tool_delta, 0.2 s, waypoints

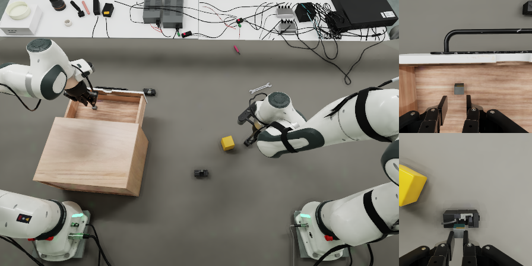R 265 1012 399, 0 100 0, 70 0 71, 16. L -467 898 516, 1 100 0, 100 -1 -8, 30. Camera 1074, 1 92 39, 100 -1 0

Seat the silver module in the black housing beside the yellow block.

R500504509500500500484 L500500500500500500501
